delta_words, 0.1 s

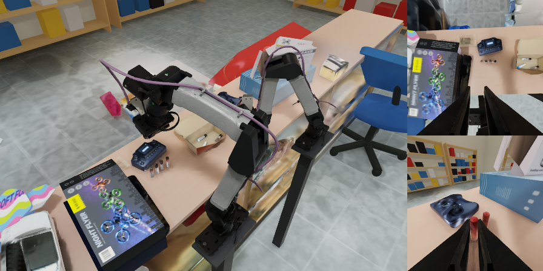R 190 811 1137, -6 12 99, 100 0 6, 12. L -165 563 648, -31 90 31, 70 0 72, 23. Camera 857, 0 66 75, 100 0 0

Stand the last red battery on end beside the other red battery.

R right 2 down 6 tipright 1 close 12 L tipaway 0 close 1
